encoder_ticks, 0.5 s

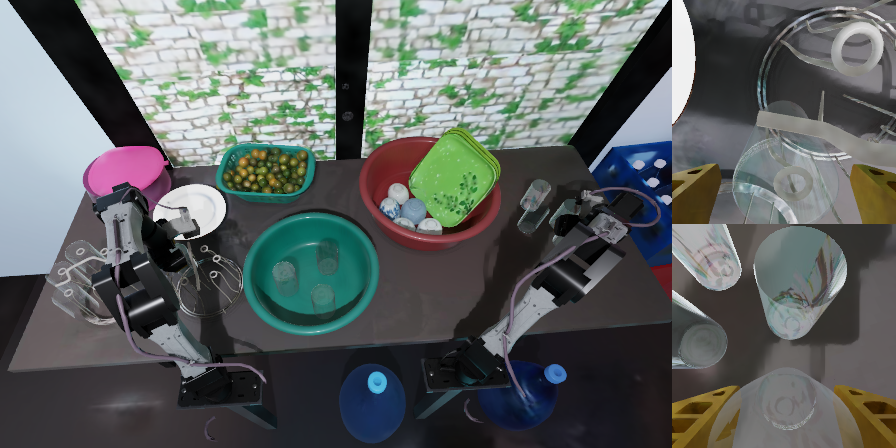R joints -53 121 93 -29 -19 -31, 358 -700 97, 57 -21 -79, -30 -95 4, 54. L joints 25 104 93 -78 10 84, 323 428 160, 10 -15 -98, -86 -51 -1, 77. Camera -197 4 995, 57 -1 -82, -6 -100 -3
1441,3429,3107,1715,1830,1696,54,2332,3229,3107,1162,2167,3008,77

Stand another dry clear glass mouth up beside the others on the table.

1442,3436,3075,1728,1828,1699,13,2331,3231,3090,1178,2173,3011,77
